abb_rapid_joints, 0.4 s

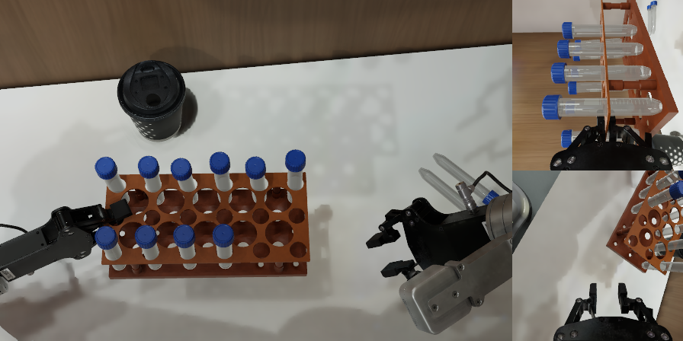R joints 107 58 -104 -98 34 -2 60, 447 -124 222, 15 61 -78, 79 40 46, 26. L joints -69 57 92 -74 30 -49 31, 527 150 199, 35 -94 0, 0 1 -100, 4. Camera 208 35 970, 42 -4 -91, -10 -100 0
T_ROB_R: MoveAbsJ [106.9,58.0,-104.5,-98.3,33.9,-2.1,60.2], vmax, fine, tool0;
T_ROB_R: g_MoveTo 26.2;
T_ROB_L: MoveAbsJ [-69.0,57.4,91.5,-73.5,30.4,-48.9,30.8], vmax, fine, tool0;
T_ROB_L: g_MoveTo 3.9;

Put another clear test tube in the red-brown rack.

T_ROB_R: MoveAbsJ [108.5,57.8,-105.8,-93.5,23.8,-18.2,67.1], vmax, fine, tool0;
T_ROB_R: g_MoveTo 25.7;
T_ROB_L: g_MoveTo 0.0;
